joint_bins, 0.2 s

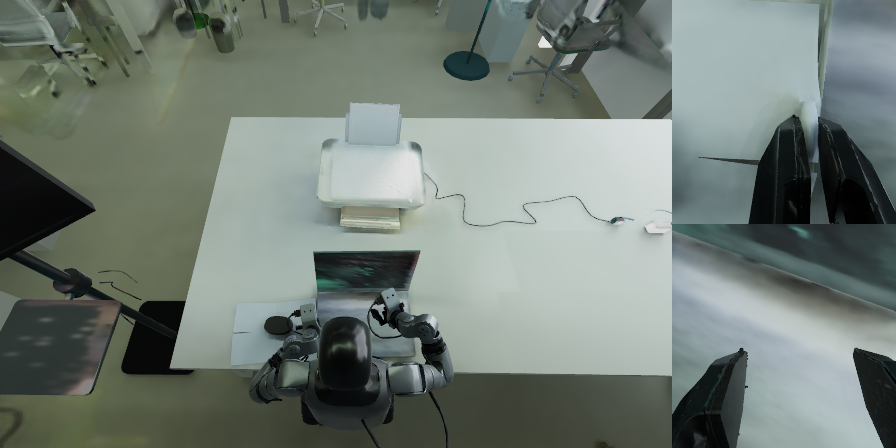R joints -17 -38 -7 -36 94 83 -39, 245 -113 89, 53 39 -75, 46 -88 -13, 60. L joints -1 38 -23 -45 -86 37 79, 210 115 33, 60 1 -80, 17 -98 12, 9. Camera -92 21 1204, 51 2 -86, 3 -100 -1

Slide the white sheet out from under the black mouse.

124 127 134 130 135 125 121 188 127 125 126 129 129 128 129 0
